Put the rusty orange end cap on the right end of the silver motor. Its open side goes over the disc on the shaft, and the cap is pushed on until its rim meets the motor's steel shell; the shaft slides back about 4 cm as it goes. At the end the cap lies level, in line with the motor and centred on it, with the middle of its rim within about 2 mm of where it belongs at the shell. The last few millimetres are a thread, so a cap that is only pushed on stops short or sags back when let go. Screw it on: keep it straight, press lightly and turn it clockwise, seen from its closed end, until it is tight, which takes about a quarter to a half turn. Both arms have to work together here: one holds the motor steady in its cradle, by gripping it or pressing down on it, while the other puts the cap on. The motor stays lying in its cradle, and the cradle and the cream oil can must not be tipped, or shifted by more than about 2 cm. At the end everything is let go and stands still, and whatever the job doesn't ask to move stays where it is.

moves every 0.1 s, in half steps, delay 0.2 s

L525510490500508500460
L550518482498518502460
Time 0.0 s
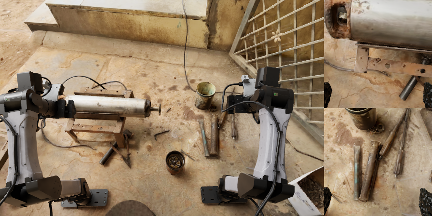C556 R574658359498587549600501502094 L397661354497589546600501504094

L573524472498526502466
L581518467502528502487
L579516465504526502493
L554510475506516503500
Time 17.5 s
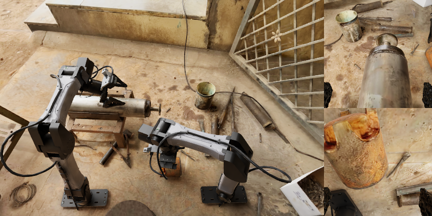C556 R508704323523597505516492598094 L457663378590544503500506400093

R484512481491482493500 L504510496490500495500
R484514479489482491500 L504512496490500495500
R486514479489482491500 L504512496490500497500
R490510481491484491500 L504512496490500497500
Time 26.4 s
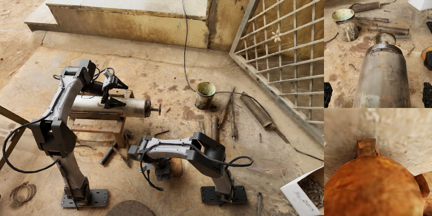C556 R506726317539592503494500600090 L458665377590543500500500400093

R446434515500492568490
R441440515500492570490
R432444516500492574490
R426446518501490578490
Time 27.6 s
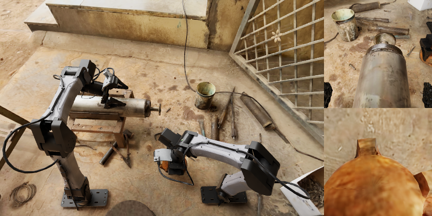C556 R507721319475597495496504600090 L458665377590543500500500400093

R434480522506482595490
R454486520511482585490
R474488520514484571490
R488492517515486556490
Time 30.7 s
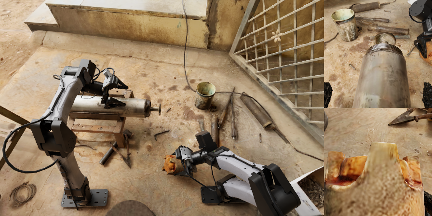C556 R509719318414550488487503599090 L458665377590543500500500400093

R536504507508502483490
R533506509508502483490
R535506511506504482490
R535510513506504482490
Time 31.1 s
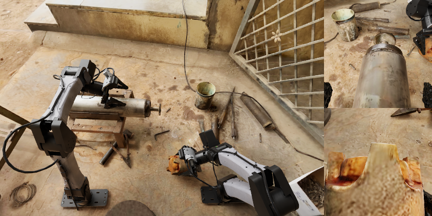C556 R513720317417554487486503599090 L458665377590543500500500400093

R533512515508506483490
R531514515508506483490
R531516517506506478490
R533520517506506474490
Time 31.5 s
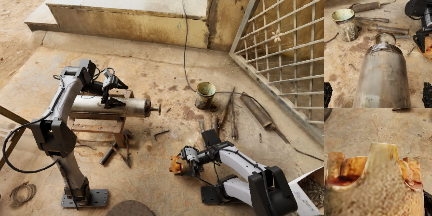C556 R516720317419556486485502599090 L458665377590543500500500400093

R531520519506508476490
R527518518506508478490
R527518518506508480490
R526518520506510480490
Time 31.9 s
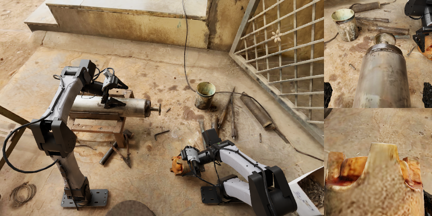C556 R517720317420558486484502599090 L458665377590543500500500400093

R524518520504510480490
R524518520504510480490
R524518520504510480490
R524516520506510480490
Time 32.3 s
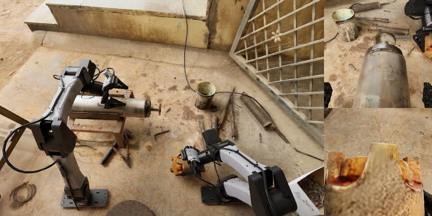C556 R517720317420558486484502599090 L458665377590543500500500400093

R524516520506510480490
R524518520504510480490
R524518520504510480490
R524518520504510480490
R524516520506510480490
R505516508506508472490
R490516499507506466490
R490516501507508466490
R492520503505510460490
R490522505504512456490
R490526505506510452490
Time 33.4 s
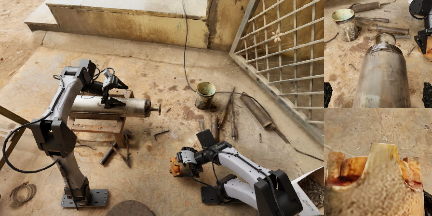C556 R515722316429569488483500598090 L458665377590543500500500400093

R489522509506512456490
R493520509503512464490
R497514510502512476490
R501510508503508488514
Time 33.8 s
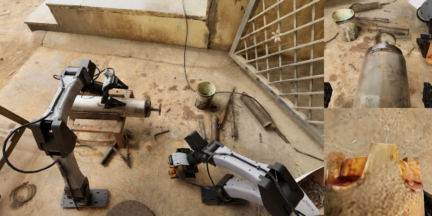C556 R513725316446584491483500599090 L458665377590543500500500400093

R501510508503506492506
R501508508504504494505
R494502505
R492500503
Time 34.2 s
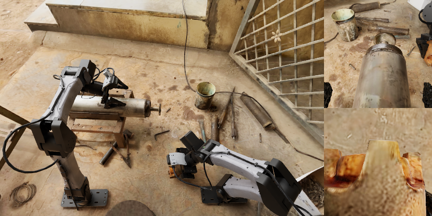C556 R514726316453588493487501599093 L458665377590543500500500400093

R492500503
R490500501505498488500
R490500501506498474500
R488500503507498462500
